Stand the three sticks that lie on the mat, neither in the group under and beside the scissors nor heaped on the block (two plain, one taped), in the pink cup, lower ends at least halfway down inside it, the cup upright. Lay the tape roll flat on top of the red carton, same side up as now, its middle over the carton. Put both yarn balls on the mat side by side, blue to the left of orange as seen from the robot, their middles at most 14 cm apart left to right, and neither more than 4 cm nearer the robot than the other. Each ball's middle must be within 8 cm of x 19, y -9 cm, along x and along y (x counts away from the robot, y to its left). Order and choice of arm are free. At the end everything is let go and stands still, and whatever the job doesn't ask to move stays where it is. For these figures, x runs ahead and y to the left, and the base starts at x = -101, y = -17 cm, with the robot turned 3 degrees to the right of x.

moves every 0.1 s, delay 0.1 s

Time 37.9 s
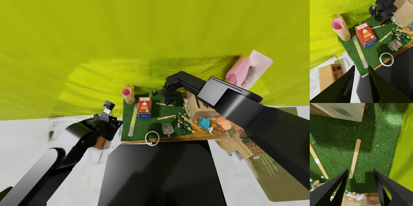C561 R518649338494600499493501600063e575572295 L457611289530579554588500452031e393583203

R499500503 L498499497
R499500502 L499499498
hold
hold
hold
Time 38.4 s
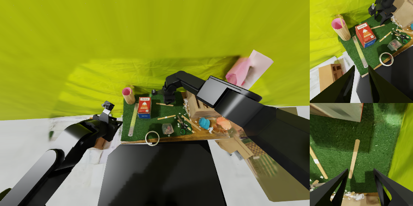C561 R518648339495600499492501600063e575572294 L457611288530579554588499453031e393583202

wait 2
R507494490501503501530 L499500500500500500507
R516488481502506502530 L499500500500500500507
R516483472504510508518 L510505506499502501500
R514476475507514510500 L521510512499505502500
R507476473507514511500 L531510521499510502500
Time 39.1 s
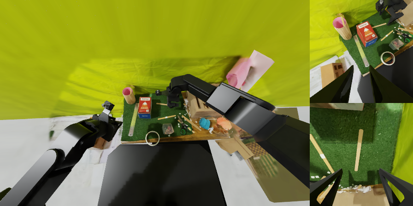C561 R525644334494600504506496600091e586576287 L457611289528580554587502451037e393584204

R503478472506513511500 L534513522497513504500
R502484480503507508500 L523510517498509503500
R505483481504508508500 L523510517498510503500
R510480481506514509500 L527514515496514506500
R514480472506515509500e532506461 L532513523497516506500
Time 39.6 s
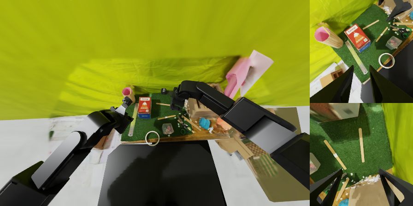C561 R528636326483597516529489595091e599582272 L469616296531584544576506435037e398590221

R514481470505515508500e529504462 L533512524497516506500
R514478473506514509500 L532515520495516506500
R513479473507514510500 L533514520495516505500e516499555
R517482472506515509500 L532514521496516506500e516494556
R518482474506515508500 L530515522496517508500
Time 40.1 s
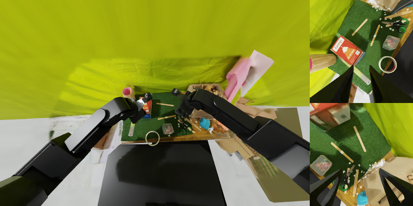C561 R536628316478592532558486580091e611585254 L484621305533590530553509416037e406592244

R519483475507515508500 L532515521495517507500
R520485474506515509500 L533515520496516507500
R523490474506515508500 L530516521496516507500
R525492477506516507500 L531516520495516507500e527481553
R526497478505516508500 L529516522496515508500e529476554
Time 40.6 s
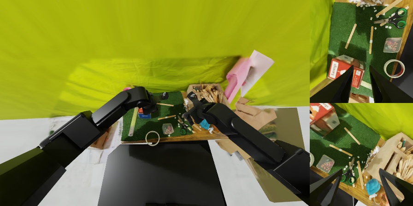C561 R547623307478584549581488558091e617585233 L498628313529595515524508403037e417589266

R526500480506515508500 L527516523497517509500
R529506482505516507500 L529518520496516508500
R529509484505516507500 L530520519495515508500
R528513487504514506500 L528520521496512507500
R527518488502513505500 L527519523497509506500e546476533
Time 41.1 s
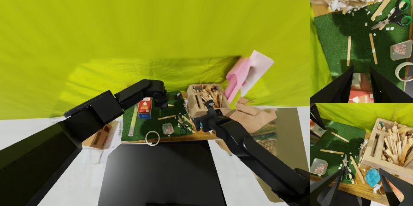C561 R559625300482574565595494532091e620584213 L513635321520598502494503400037e433580287

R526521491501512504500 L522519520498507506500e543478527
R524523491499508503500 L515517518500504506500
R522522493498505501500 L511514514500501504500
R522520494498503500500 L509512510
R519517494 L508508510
